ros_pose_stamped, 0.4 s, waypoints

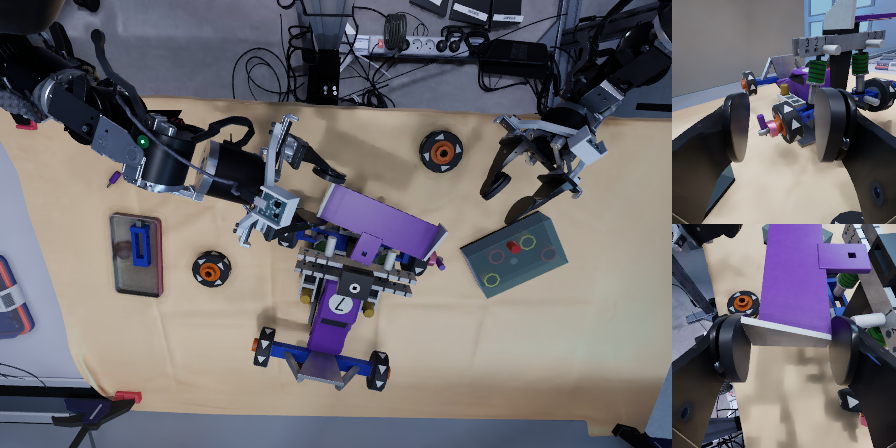R 249 -7 232, 36 84 -41, 92 -38 3, 53. L 268 235 175, 73 -61 31, -63 -77 -5, 44. Camera 120 12 679, 34 -2 -94, -2 100 -2
right_pose: {position: {x: 0.2485, y: -0.0069, z: 0.2324}, orientation: {x: -0.695, y: -0.473, z: -0.457, w: 0.292}}
right_gripper: {position: 0.0534}
left_pose: {position: {x: 0.2677, y: 0.2351, z: 0.1752}, orientation: {x: 0.545, y: -0.216, z: 0.768, w: 0.258}}
left_gripper: {position: 0.0441}

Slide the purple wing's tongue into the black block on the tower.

right_pose: {position: {x: 0.2556, y: -0.0090, z: 0.2303}, orientation: {x: -0.698, y: -0.464, z: -0.458, w: 0.295}}
right_gripper: {position: 0.0126}
left_pose: {position: {x: 0.2643, y: 0.2358, z: 0.1731}, orientation: {x: 0.554, y: -0.191, z: 0.767, w: 0.261}}
left_gripper: {position: 0.0445}
